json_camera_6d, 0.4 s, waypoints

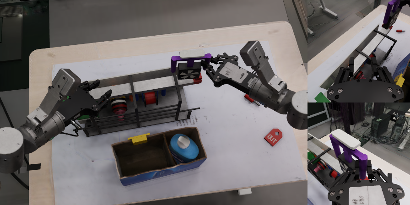R 139 -104 831, -74 -49 46, 64 -72 27, 14. L -129 -30 787, 59 -49 64, 76 61 -23, 33. Camera 1030, 0 -36 -93
{"right": {"position": [0.139, -0.104, 0.831], "rotation": [-0.203, -0.497, -0.844, 0.640, -0.719, 0.270], "gripper": 0.014}, "left": {"position": [-0.129, -0.030, 0.787], "rotation": [0.277, -0.622, -0.733, 0.757, 0.611, -0.233], "gripper": 0.033}}

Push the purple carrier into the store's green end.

{"right": {"position": [0.031, -0.068, 0.819], "rotation": [-0.194, -0.499, -0.844, 0.640, -0.717, 0.276], "gripper": 0.000}, "left": {"position": [-0.129, -0.030, 0.787], "rotation": [0.278, -0.621, -0.733, 0.756, 0.612, -0.232], "gripper": 0.032}}
